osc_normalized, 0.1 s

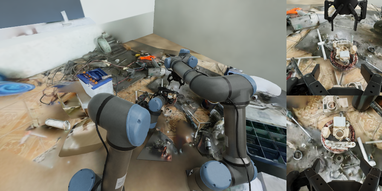R 690 -280 122, -27 15 -95, 50 87 0, 87. L 551 -172 146, 71 -40 -58, -49 -87 0, 88. Camera -119 43 894, 68 -4 -73, -5 -100 1

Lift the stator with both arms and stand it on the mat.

[0.001, 0.001, 0.003, 0.000, 0.000, 0.000, -1.00, 0.010, -0.036, -0.035, 0.005, 0.001, 0.001, -1.00]
